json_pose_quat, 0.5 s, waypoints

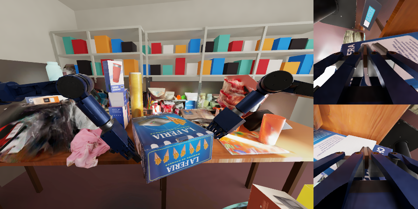R 431 -246 91, 14 56 -82, -88 -30 -36, 0. L 331 72 84, 16 -45 -88, 97 25 5, 0. Base. Camera 2 1 401, 96 -2 -28, -2 -100 -1
{"right": {"position": [0.431, -0.246, 0.091], "rotation": [0.288, -0.801, 0.516, 0.095], "gripper": 0.000}, "left": {"position": [0.331, 0.072, 0.084], "rotation": [0.208, 0.597, 0.764, -0.132], "gripper": 0.000}, "base": [0.000, 0.000, 0.000]}

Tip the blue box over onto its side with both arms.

{"right": {"position": [0.458, -0.239, 0.086]}, "left": {"position": [0.357, 0.079, 0.079], "rotation": [0.208, 0.597, 0.763, -0.133]}}
